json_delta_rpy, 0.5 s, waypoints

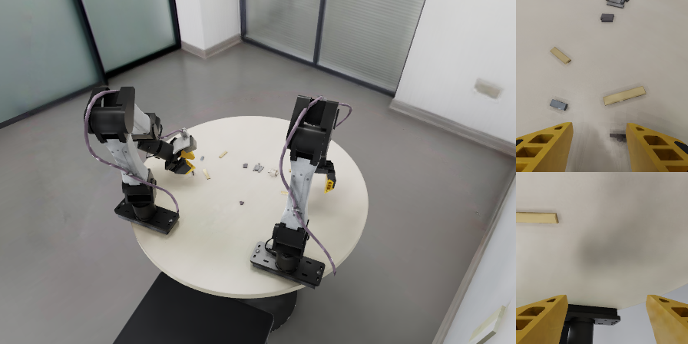R 249 -227 76, -35 -9 -93, 26 -97 0, 67. L 241 207 41, 45 -60 -66, -85 -52 -11, 46. Camera -507 -349 877, 66 27 -70, 38 -93 0

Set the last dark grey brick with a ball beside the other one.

{"right": {"position": {"x": 0.3, "y": -2.8, "z": -1.1}, "rotation": {"roll": -0.3, "pitch": 0.6, "yaw": -1.6}, "grip": 0.72}, "left": {"position": {"x": -1.2, "y": -3.6, "z": -4.3}, "rotation": {"roll": -3.0, "pitch": 0.4, "yaw": -3.3}}}
